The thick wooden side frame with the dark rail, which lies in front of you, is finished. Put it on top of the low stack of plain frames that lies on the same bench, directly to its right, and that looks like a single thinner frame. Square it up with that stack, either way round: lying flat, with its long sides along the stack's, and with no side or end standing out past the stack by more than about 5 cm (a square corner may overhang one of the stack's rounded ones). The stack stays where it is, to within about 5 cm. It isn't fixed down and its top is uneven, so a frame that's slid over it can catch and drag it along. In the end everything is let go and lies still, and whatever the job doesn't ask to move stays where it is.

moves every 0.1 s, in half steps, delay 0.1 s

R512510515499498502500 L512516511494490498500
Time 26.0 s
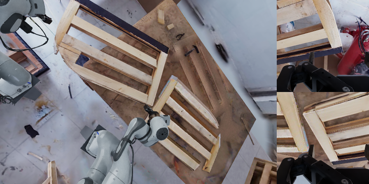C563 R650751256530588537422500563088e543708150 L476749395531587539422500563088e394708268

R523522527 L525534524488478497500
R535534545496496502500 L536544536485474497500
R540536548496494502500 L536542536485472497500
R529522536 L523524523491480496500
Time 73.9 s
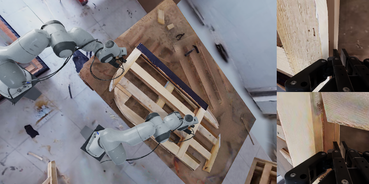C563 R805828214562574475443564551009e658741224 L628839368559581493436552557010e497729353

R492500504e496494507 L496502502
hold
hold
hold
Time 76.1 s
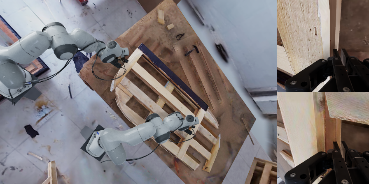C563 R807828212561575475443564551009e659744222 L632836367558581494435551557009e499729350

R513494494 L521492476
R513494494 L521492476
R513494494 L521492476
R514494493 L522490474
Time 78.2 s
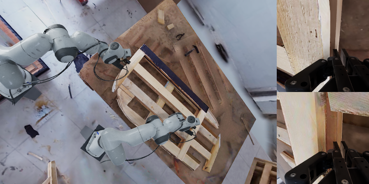C563 R811829210561575475443564551009e661749219 L635834365558582494435550557009e501729347

R510494492 L517492485
R513492492 L519490482
R513492492 L519490479
R514490493499498494500 L519490479
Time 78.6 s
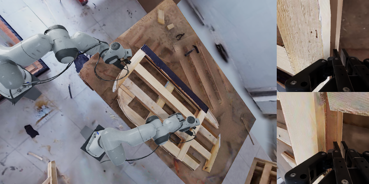C563 R812830210562575475444564552009e661750219 L636833365557582494435550557009e501729346

R514490493 L519490479
R514490493 L519490482
R514488490 L518490481
R514488490501500496500 L519488482
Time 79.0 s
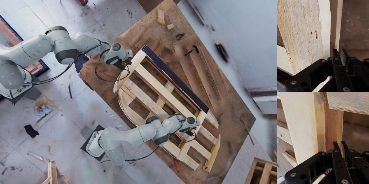C563 R814830209563574475444565551009e662752217 L638832363557582494435550557009e502730345

R516488491 L519486482
R516488491 L521486483
R516488491499500494500 L521486483
R516486491 L518488483
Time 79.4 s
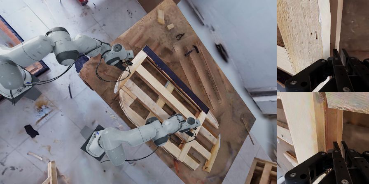C563 R815830207564573475445565552009e663754216 L640831361557582494435550557009e502730344

R516486491499498494500 L517486485
R517488489 L517486485
R515488488499500494500 L519484486
R515488488 L520484487
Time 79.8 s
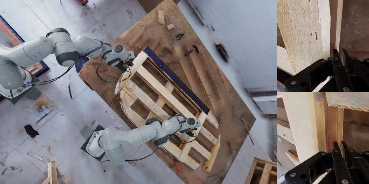C563 R817830207565572476446566552009e663756214 L641830359557582494435550557009e503731343

R515490488 L519484489
R515490488499500494500 L519484489
R515490488 L518482488
R513492487 L518482488
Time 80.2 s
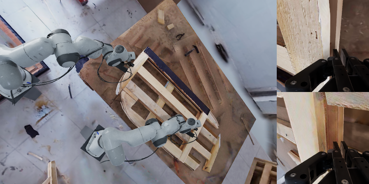C563 R819829206566571475447567552009e664759213 L643830358557582494435550557009e504731341

R513492487 L519482489
R513492487499498497500 L520480487
R512490489499498494500 L520480487
R508492491 L517482489
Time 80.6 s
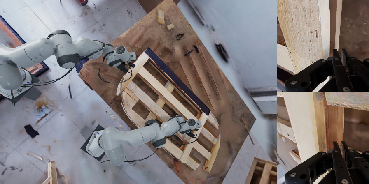C563 R821829204567570475448568552009e664762211 L644829357557582494435550557009e504732340

R506492494 L514484493
R505492496 L513484494
R505492496 L513484494
R505492496 L513484494
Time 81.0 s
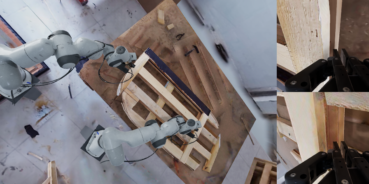C563 R821829204568569476448569551009e664763210 L644829356557582494435550557009e505732340

R503492495 L513484494
R503494495 L513484494
R503494495 L513484494
R502494497 L513486494
R501496498 L509490494
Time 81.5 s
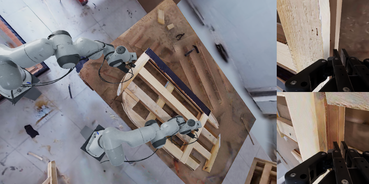C563 R822829203568569475449569551009e664763210 L645828356557582494435550557009e505732340

L507492493
L507494493
L507494493
L507494493
L507494493
L507494493
L507494493
L507494493
L507494493
L507494493
R486486507 L491500492499502497500
R472472513 L473508490498502496500
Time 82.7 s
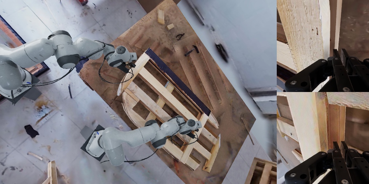C563 R821828203569568475449569551009e664761211 L645828356557582494435550557009e504731340

R461452520 L458518472495504497500
R458446520 L451528465496504499500
R470458513 L462524475
R472458513501500503500 L466522475500502500500
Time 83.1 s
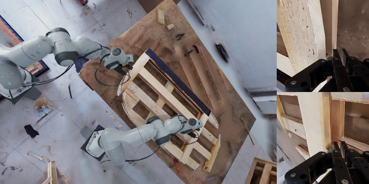C563 R815817206569568475449569551009e660745218 L639831350559580490438553557010e502728342

R473452518501500506500 L464522471497504501500
R470444521500498507500 L461524469
R459458533500498507500 L463522476498504499500
R451478545 L469518475
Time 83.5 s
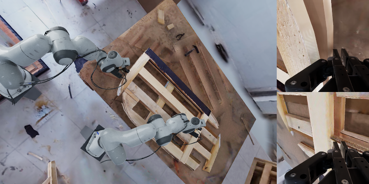C563 R809806210567571476447568552009e655733222 L633834343560579488439554558010e501726343

R450486546499500504500 L471520478497502501500
R452480547 L479516484
R451478545501500506500 L486512486
R451484545 L490512486500502500500
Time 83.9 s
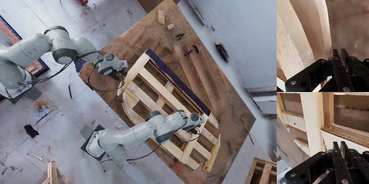C563 R801802218565572476446566552009e649724227 L630837338560579486440556558010e500725343

R449488548499500504500 L493510488
R452488547499500504500 L500504493
R451490549 L502502494
R450492546499498504500 L506500492
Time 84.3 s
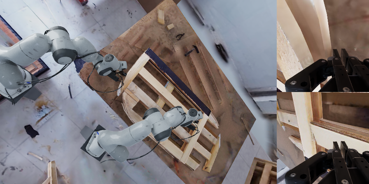C563 R791799227563574476444564552009e641717232 L629837336560579486441556558009e500725343

R447498547498500506500 L507500490
R449502548 L509498489
R451498549499500504500 L511498488
R449500548499498504500e466476508 L512496486
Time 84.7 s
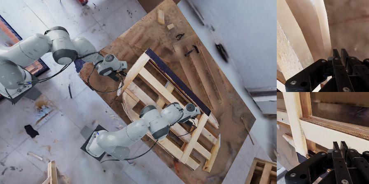C563 R780798237561576476442563552009e633711236 L630837336560579486441555559009e500725343

R452500547501498506500 L513496484
R451498549 L513496484499500497500
R451500549499500504500 L514496486
R448502550 L514496486
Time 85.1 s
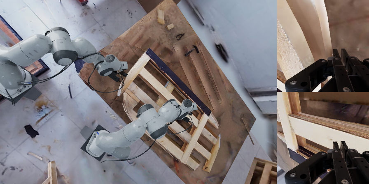C563 R769798248558578478439560552009e626706238 L631837335560579486441555559009e501725342

R451498549499500504500 L514496486
R450498546499500504500 L514496486
R452498547499500504500 L512496486497500498500
R451498549499498504500 L512496486
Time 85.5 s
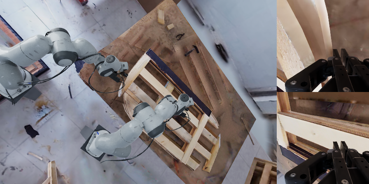C563 R759798258556580478438558552009e619703241 L632836334560579486441556559009e501726341

R451500549 L513496487
R451498545499500504500 L514496486
R449498548499500504500 L515494484
R450498551499500504500 L514494486
